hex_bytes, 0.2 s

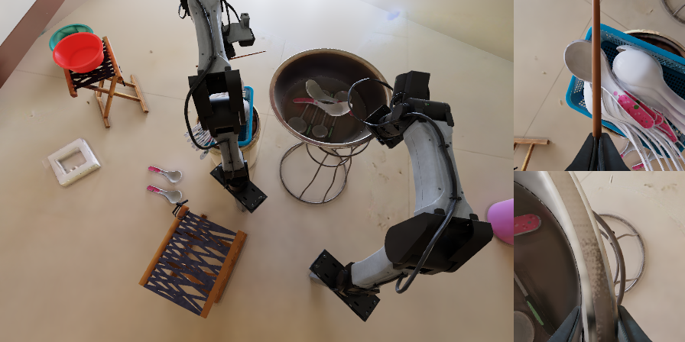R 356 614 357, 16 91 38, 64 19 -74, 22. L -98 561 581, 11 96 26, 36 21 -91, 4. Camera 1169, 0 94 35, 100 0 0

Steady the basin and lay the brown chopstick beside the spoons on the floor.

7F57FB8098038067F96365507688298477B35FAFFF
